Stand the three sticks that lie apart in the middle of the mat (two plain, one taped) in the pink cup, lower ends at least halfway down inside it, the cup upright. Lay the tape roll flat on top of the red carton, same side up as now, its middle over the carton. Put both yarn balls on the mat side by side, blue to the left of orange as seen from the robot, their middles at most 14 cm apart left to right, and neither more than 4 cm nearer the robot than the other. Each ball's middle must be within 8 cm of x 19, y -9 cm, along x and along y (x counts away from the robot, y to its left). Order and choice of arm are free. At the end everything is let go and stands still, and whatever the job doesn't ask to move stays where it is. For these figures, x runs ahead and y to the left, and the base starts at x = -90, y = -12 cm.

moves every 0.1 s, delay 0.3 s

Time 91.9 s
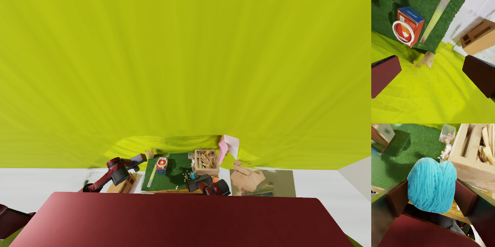C543 R515713324482583553595501531056e573658220 L415687340501591542412521457091e365654258 E500543

hold
R496501501e499500502
R485505503500499502490e495500508
R471510506499498503490e491500516
R459515508499497503490e485499524
R451517510500496503490e481497529
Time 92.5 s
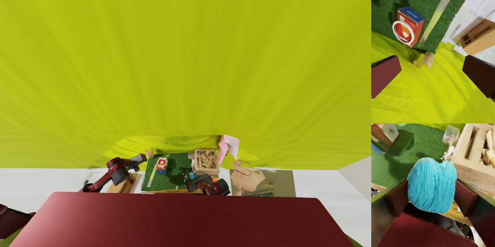C543 R513714324480583552594501534056e573658223 L415687340501591542412521457091e365654258 E500543

R448520509500496502490e479495533
R447520509500495501490e477493536
R449519509501495500490e476491537
R456519510501496500490e477488537
R464517511502495499490e478487534
